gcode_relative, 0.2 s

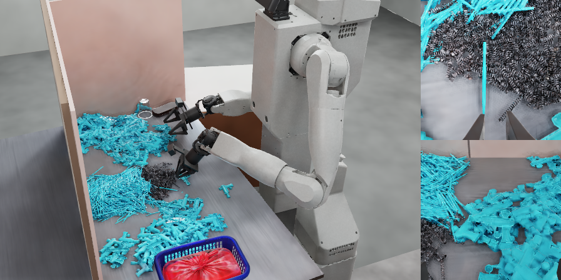R 450 -248 139, 93 -1 -35, -1 -100 2, 89. L 485 13 78, 57 -17 -80, -28 -96 1, 15. Camera 868 1508 1298, -27 -78 -56, -94 33 0

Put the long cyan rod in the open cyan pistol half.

T2 G91 G1 X0.6 Y1.3 Z1.0 A0.2 B0.1 C0.1 S15.4
